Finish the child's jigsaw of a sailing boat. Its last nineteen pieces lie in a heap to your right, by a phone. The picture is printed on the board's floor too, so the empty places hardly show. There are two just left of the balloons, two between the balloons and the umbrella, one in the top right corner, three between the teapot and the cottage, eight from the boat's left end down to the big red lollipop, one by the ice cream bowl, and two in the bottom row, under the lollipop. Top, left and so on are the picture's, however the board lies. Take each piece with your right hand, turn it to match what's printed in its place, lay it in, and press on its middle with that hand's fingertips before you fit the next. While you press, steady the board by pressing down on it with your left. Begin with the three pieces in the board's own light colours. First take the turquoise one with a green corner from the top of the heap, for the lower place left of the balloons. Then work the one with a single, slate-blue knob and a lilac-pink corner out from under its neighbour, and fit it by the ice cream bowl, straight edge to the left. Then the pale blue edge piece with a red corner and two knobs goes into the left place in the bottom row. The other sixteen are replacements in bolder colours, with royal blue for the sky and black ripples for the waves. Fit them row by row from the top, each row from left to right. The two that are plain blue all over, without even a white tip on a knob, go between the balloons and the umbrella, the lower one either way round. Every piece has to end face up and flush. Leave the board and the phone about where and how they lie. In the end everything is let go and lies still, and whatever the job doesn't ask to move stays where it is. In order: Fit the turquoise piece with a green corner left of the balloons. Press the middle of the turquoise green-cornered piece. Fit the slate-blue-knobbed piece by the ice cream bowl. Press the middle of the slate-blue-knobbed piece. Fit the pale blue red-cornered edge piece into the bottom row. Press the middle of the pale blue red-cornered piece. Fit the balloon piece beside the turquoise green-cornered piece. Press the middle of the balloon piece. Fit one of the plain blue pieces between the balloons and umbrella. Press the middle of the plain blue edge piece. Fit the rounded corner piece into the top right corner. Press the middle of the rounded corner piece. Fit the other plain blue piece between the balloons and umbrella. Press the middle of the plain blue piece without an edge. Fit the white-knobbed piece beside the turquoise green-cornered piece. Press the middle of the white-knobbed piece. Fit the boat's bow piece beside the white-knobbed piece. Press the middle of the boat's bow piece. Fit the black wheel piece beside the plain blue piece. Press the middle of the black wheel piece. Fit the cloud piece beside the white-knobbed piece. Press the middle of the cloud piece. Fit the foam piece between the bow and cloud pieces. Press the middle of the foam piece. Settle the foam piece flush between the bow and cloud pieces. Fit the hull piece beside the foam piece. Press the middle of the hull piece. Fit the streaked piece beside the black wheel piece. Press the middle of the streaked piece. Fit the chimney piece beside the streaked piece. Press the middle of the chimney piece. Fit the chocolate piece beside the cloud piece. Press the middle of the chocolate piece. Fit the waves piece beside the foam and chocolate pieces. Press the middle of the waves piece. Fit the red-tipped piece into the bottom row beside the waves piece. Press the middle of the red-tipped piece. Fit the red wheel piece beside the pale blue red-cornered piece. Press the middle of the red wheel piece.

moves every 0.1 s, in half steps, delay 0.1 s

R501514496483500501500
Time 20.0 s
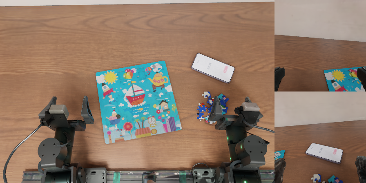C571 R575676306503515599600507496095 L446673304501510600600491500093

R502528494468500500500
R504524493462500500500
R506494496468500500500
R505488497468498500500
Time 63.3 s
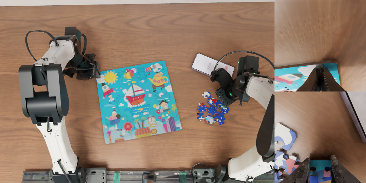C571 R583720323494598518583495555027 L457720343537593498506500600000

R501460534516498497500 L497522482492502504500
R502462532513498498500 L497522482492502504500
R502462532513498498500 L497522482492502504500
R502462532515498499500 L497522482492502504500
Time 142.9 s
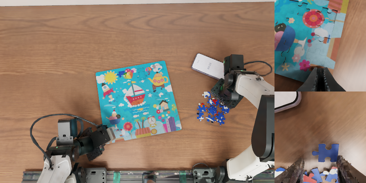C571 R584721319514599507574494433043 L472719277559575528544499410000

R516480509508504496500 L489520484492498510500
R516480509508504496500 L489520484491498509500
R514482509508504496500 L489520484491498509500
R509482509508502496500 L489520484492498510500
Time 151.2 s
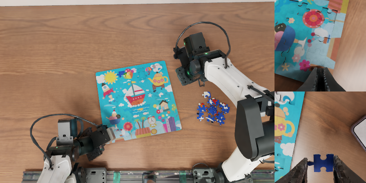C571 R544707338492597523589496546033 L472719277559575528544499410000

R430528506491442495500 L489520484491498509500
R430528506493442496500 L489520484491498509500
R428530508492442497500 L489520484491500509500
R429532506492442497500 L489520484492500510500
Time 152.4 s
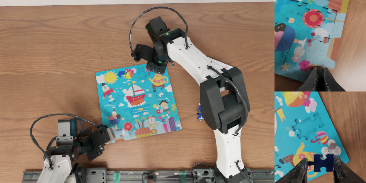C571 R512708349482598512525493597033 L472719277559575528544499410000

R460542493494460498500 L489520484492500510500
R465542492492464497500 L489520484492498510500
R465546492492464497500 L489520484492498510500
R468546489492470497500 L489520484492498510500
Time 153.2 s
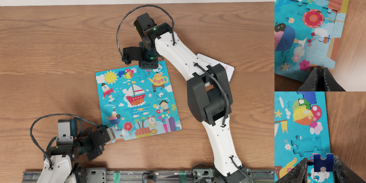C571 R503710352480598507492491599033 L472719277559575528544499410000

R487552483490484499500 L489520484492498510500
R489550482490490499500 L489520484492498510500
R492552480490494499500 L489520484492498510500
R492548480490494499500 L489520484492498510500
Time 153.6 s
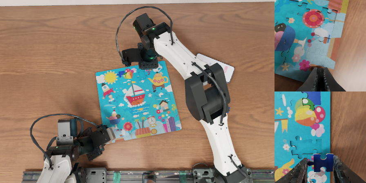C571 R502712352480598506484491598033 L472719277559575528544499410000

R492546480490494499500 L489520484492498510500
R494546479488496498500 L489520484492498510500
R494548479489496496500 L489520484492498510500
R494546481489496496500 L489520484492498510500
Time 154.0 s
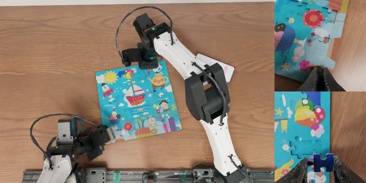C571 R502712352480598505484491598033 L472719277559575528544499410000

R496540482491496497500 L489520484492498510500
R496522488494498500500 L489520484492498510500
R498506493 L489520484492498510500
R501504496 L489520484491498509500
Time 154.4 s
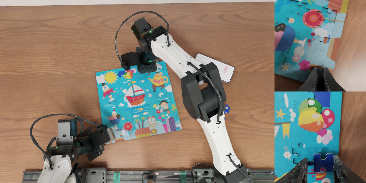C571 R501717350481598501482495598033 L472719277559575528544499410000

R503504497 L489520484492498510500
R503504499 L489520484492498510500
R503504499 L489520484491498509500
R503504499 L489520484491498509500
R503504499 L489520484492500510500
R503504499 L489520484492500510500
L489520484491498509500
L489520484491498509500
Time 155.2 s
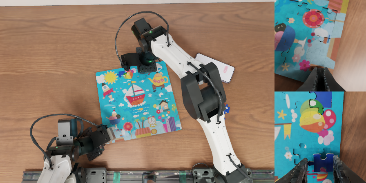C571 R501717349480598501482496598033 L472719277559575528544499410000

L489520484491498509500
R500504500 L489520484491498509500
R499506497 L489520484491498509500
R499510497 L489520484492498510500
R499510496 L489520484492500510500
R497508495 L489520484491500509500
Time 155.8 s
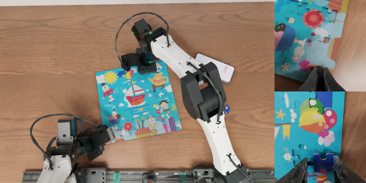C571 R501718349480598501482496598033 L472719277559575528544499410000

R497508495 L489520484491498509500
R497502497 L489520484491498509500
R497500497 L489520484492498510500
R497500497 L489520484492498510500
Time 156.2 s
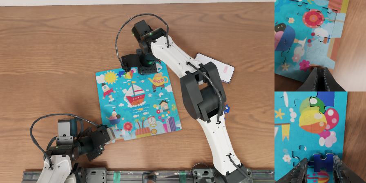C571 R501720349480598500482496598033 L472719277559575528544499410000

R496500499 L489520484492500510500
R496498499 L489520484492498510500
R496498499 L489520484492498510500
L489520484492498510500
L489520484492498510500
L489520484492498510500
L489520484492498510500
L489520484492498510500
L489520484492498510500
L489520484492500510500
R499498502500500500514 L489520484492498510500
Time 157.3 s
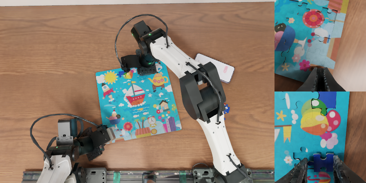C571 R501720348481598500482496598033 L472719277559575528544499410000

R500500500500500500509 L489520484492498510500
R499494502504500501500 L489520484492498510500
R499488504506500500500 L489520484492498510500
R499488502 L489520484492498510500
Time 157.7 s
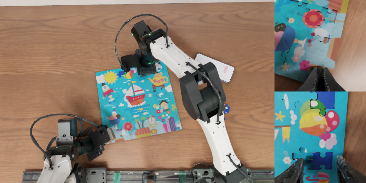C571 R500720349480598501482495598043 L472719277559575528544499410000

R497488501 L489520484492500510500
R499486504 L489520484492498510500
R499486504 L489520484492498510500
R501486504 L489520484491498509500
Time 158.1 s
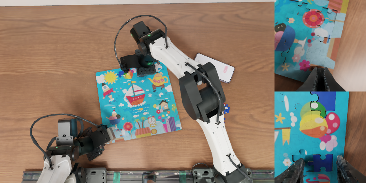C571 R500720349480598501482495598043 L472719277559575528544499410000

R501486504 L489520484492498510500
R501486504 L489520484492500510500
R501486504 L489520484492498510500
R501486504 L489520484492498510500
R499486504 L489520484491498509500
R499486504 L489520484492498510500
R499486504 L489520484492498510500
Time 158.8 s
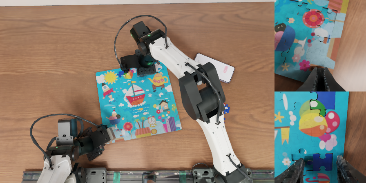C571 R500720349481598502482495598043 L472719277559575528544499410000

R499486504 L489520484492498510500
R499488504 L489520484492498510500
R499488504 L489520484492498510500
R499490502 L489520484492498510500
R499492502 L489520484492498510500
L489520484491498509500
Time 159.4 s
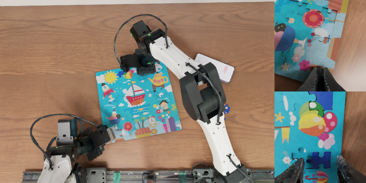C571 R500719349481598503482494598043 L472719277559575528544499410000

L489520484491498509500
L489520484491498509500
L489520484491498509500
R500502500500500500460 L489520484492498510500
R499502502500500500460 L489520484491500509500
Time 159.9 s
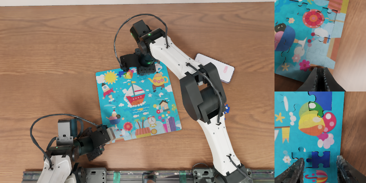C571 R500718349481598503482493598031 L472719277559575528544499410000

R500504500500500500483 L489520484491498509500
R500508500 L489520484491498509500
R503510499498500499500 L489520484492498510500
R503514497 L489520484492498510500
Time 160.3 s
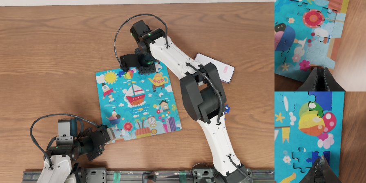C571 R500718349481598503482493598000 L472719277559575528544499410000

R504518495497500497500 L489520484492498510500
R504524493 L489520484492498510500
R506530494495500496500 L489520484492498510500
R507536492493500496500 L489520484492498510500
R508536490493500496500 L489520484492498510500
R508540490491500495500 L489520484492500510500
R508544488491500495500 L489520484492498510500
R508544490491500495500 L489520484492498510500
R508544488491500495500 L489520484492498510500
R508544490491500495500 L489520484492498510500
R508544488491500495500 L489520484492498510500
R508544490491500495500 L489520484492498510500
R508544488491500495500 L489520484492498510500
R508540490491500495500 L489520484492500510500
R505528491495500496500 L489520484492498510500
R504526493495500496500 L489520484492498510500
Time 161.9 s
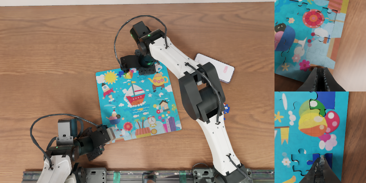C571 R500720349481598502482495598000 L472719277559575528544499410000

R504526493495500496500 L489520484491498509500
R504524493495500496500 L489520484492498510500
R504524493 L489520484492500510500
R504524493 L489520484492498510500
R504524493 L489520484492498510500
R504524493 L489520484491498509500
R504524493 L489520484492498510500
R504524493 L489520484492498510500
R504524493 L489520484492498510500
R504524493 L489520484492498510500
R503508499498500499500 L489520484491498509500
R499490502502500501500 L489520484491498509500
R496476505505500504500 L489520484492500510500
R495460509509500505500 L489520484492498510500
R494450511509500505500 L489520484491498509500
R492442512511500506500 L489520484491498509500
R506434508511516506540 L489520484491498509500
R518428504511532506540 L489520484491500509500
R542422493511548506526 L489520484491498509500
R560412490511556506500 L489520484492498510500
R571410490511558506500 L489520484492498510500
